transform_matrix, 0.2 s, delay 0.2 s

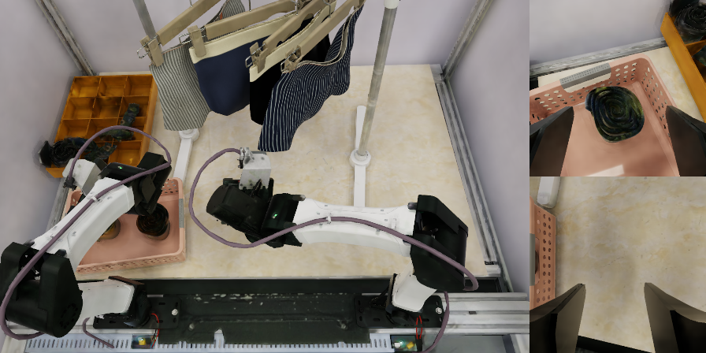R 212 53 159, 75 24 -62, 13 -96 -23, 56. L 217 399 168, 25 92 -30, 97 -25 2, 86. Camera -159 -28 955, 48 3 -87, 0 -100 -4
right matrix: 0.651 0.126 0.748 0.212 -0.094 -0.965 0.245 0.053 0.753 -0.230 -0.617 0.159; gripper: 0.056
left matrix: 0.060 0.967 0.246 0.217 0.293 -0.253 0.922 0.399 0.954 0.017 -0.299 0.168; gripper: 0.086

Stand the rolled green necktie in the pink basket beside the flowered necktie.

right matrix: 0.651 0.126 0.748 0.212 -0.095 -0.965 0.246 0.053 0.753 -0.231 -0.616 0.159
left matrix: 0.073 0.970 0.230 0.213 0.295 -0.242 0.924 0.401 0.953 0.000 -0.304 0.173
